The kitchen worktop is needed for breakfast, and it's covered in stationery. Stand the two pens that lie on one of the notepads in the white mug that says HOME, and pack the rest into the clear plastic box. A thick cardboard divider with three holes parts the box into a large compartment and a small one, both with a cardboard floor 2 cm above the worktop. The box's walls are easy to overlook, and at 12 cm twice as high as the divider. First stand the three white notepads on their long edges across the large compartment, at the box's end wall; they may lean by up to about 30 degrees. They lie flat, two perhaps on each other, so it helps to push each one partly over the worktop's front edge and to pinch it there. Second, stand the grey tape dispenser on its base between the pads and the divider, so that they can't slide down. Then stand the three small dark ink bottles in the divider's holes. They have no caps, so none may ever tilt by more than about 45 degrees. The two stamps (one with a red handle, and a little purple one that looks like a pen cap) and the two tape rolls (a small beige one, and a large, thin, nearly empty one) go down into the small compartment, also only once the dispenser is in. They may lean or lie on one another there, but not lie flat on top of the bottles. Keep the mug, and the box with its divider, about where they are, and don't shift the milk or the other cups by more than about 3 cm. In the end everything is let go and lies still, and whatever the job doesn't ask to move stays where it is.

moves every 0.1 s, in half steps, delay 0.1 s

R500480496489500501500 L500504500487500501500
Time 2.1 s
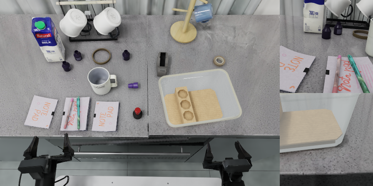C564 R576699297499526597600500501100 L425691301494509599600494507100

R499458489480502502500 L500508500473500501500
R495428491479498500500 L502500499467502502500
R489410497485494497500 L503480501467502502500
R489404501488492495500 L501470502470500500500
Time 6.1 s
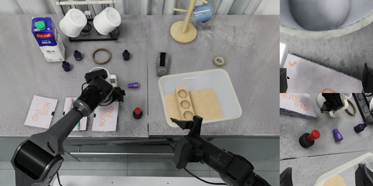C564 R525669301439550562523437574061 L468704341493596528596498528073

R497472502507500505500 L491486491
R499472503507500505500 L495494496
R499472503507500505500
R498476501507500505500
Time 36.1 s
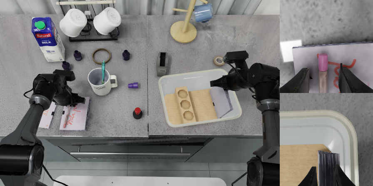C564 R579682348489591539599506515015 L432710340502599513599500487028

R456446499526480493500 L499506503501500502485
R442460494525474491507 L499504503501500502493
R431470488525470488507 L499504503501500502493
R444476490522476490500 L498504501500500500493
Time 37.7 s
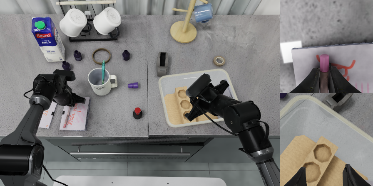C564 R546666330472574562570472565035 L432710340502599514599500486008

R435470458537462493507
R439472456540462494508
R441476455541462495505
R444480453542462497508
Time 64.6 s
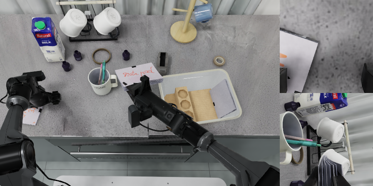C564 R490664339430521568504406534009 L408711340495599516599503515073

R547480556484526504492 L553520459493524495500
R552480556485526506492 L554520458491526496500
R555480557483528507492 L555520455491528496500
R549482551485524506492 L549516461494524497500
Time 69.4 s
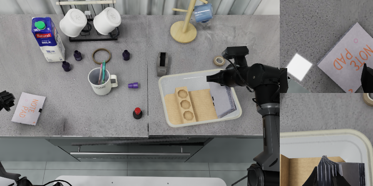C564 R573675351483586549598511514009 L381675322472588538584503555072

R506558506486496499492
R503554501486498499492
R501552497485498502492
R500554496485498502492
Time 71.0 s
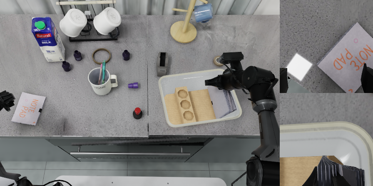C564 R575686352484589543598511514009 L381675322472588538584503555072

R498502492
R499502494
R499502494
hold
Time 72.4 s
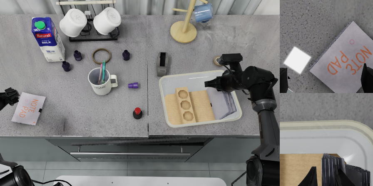C564 R575687350483590540598512514015 L381681327477592533585502553072

R513478499499498498500 L520522553492506491507
R517470497497498499500 L526534568489508488500
R517458502502498499500 L532548562486508487500
R516452505507500501500 L534554552484508488500
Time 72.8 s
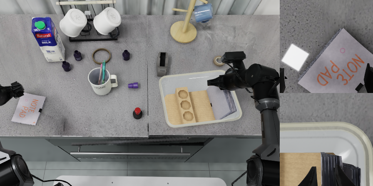C564 R577684350483590540598512515015 L383686335482594530587501550078

R516448507512502500500 L536556544484508488500
R488442502520492495504 L535558531484508488506
R459436496529482491500 L534558520485508490506
R456444495526482490500 L528536509489504492500
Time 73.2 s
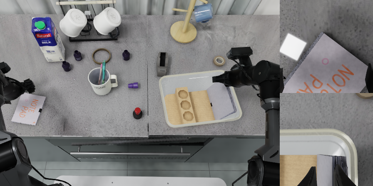C564 R578677351483588545598510517017 L387698343488597521589501546082

R441458489527476487507 L521512504495502496500
R431472484525470484506 L517494497
R447480486521476484500 L514486497
R443478484523474485505 L513486495
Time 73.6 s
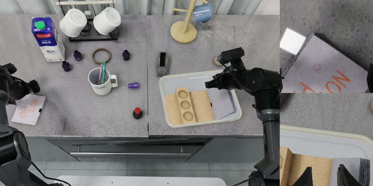C564 R569671347481583552595502531024 L388703344490598518589501545084

R437476478525472484505 L513486495
R449478483522476486500 L510486494
R444476478524472486505 L509488495
R441476473528470484505 L507488496
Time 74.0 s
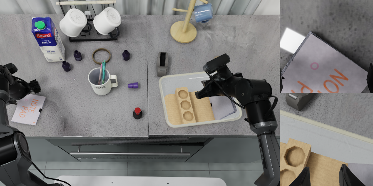C564 R559669342478580556589492546029 L389702344490598518590501545084

R453480481524476486500 L503492498
R451476477527474487500 L502494499
R446474473529470486500
R458478482526476490500
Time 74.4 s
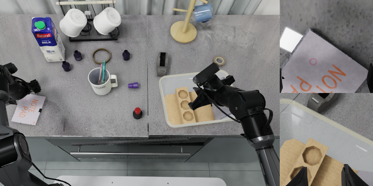C564 R551667336474576559580482558032 L390701343491598518590500545084

R454476475528474489507
R450476468531472490507
R461480480526478493500
R458478478529474491500
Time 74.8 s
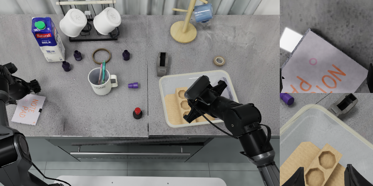C564 R544665330469572562570473566038 L390701343491598518590500545084

R453478469532470491500
R443480456538464490508
R446482452541462491508
R448486451542462493509
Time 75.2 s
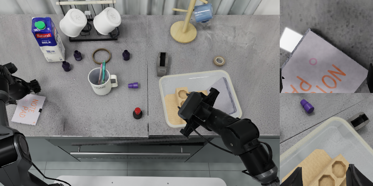C564 R536663320459565565554460574044 L390701343491598518590500545084

R451488454543464494506
R465488474533474498500
R470490480530478500506
R473494481527480499506
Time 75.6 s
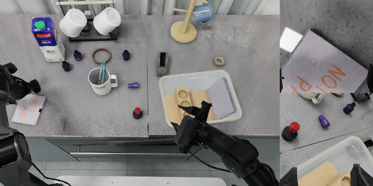C564 R530663310449556565538447576052 L390701343491598518590500545084

R469498478523480501500
R472496483522484502500
R478492498519490501500
R481490504517492502500
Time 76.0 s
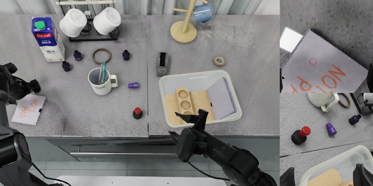C564 R528665304443552564530441575056 L390701343491598518590500545084

R483492503514494504500
R482494501512492505500
R482494501514492504500
R481494499513492502500
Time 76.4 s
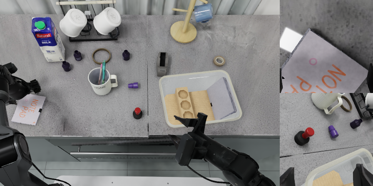C564 R527666302441551563526438574056 L390701343491598518590500545084

R481494499512494505500
R481492504511494503500
R484490512509498504500
R485488513509498504500
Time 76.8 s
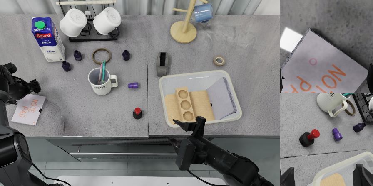C564 R527667300439550562523437574056 L390701343491598518590500545084

R485486515509500504500
R485486515510500506500
R485486515510500506500
R487488514507500505500
R490494510
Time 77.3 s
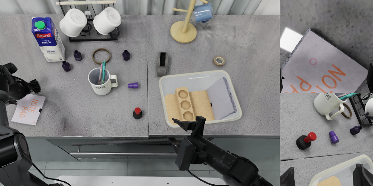C564 R526666300438547563524435572056 L390701343491598518590500545084

R492500507
R496500505
hold
hold
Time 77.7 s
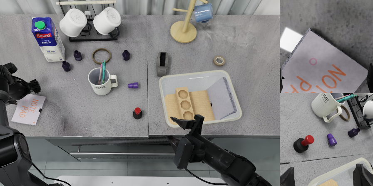C564 R525666302438546563525435572056 L390701343491598518590500545084

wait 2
R482488505512492500500 L492518514496500497500
R465478511524486498500 L482536529494500497500
R441472517536478498500 L481552531490500494500
R424470520540476498500 L482562526488500495500
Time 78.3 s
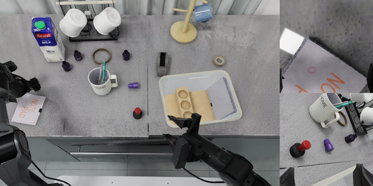C564 R521664303435542564521430568056 L389703347491598518589500545084

R443478516533482498500 L489546513491500496500
R438484512530484500500 L493536504494500497500
R431486511531482501500 L496530500495500498500
R431486511531482501500 L496528500
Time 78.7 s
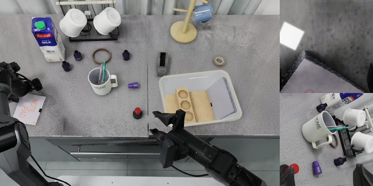C564 R510663306429533562513420558056 L387710349494599513589500545084

R425490510531482501500 L496524500
R423492509531482501500 L497518499
R421490505531482503500 L498514497
R421492503532482505500 L509512488497504499500
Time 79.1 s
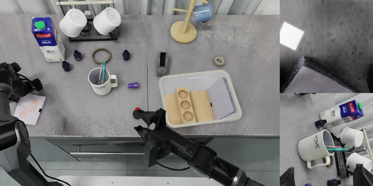C564 R499665308424528559507414550056 L387711350494599513589500545084

R421494498531482506500 L519512480497506499500
R420496497529482507500 L525512475497508499500
R423498493529482507500 L534508474497514499500
R423498490530482508500 L541510475497520499500
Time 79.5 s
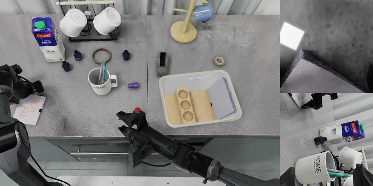C564 R483672309418521553500408538056 L388712347494599513591500542084

R426498486528482509500 L545510477497522499500
R427496484526482510500 L546510479497522499500
R428494483527484512500 L546510479497520499500
R429494480527484512500 L545510477497520499500
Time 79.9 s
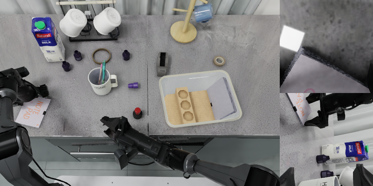C564 R470680307413517546496404528056 L394712345495599514595500532084

R431494479527484512500 L544510476497520499500
R433492478526484513500 L544510476496518497500
R433490478525484516500 L544510476496518497500
R456472483519490514500 L532510484497512499500
